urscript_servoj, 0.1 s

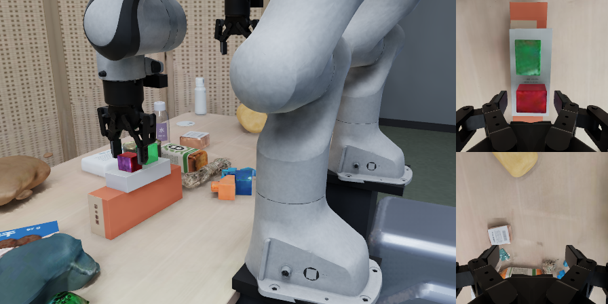R joints -23 -31 15 -148 9 118 34, 376 -298 300, 0 0 -100, -100 6 0, 85. L joints -4 -18 1 -164 1 146 45, 351 230 147, 0 0 -100, -100 6 0, 61. Camera -192 812 424, 45 -83 -33, -88 -48 0
servoj([-0.4042, -0.5372, 0.2555, -2.5785, 0.1487, 2.0510, 0.5922]) # right
rq_move(1) # right
servoj([-0.0735, -0.3107, 0.0209, -2.8628, 0.0105, 2.5546, 0.7836]) # left
rq_move(71) # left

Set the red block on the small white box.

rq_move(0) # right
servoj([-0.0728, -0.3065, 0.0220, -2.8517, 0.0108, 2.5457, 0.7852]) # left
